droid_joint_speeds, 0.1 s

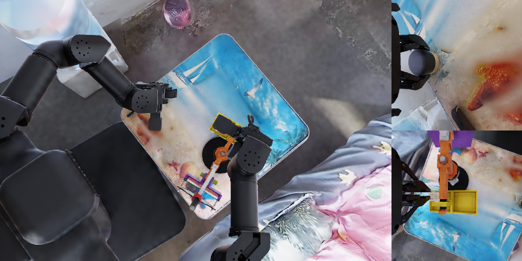R joints -67 -37 89 -85 7 26 71, 513 -170 196, 3 4 -100, 93 37 4, 6. L joints -66 30 -126 -93 -21 42 -51, 418 202 24, 24 25 -94, -73 69 -1, 53. Camera 313 -153 1497, 7 9 -99, 78 -62 0

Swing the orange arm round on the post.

[0.00, 0.00, 0.00, 0.00, 0.00, 0.00, 0.00, 0.94, -0.06, 0.06, -0.01, -0.21, -0.05, 0.09, -0.08, 0.89]
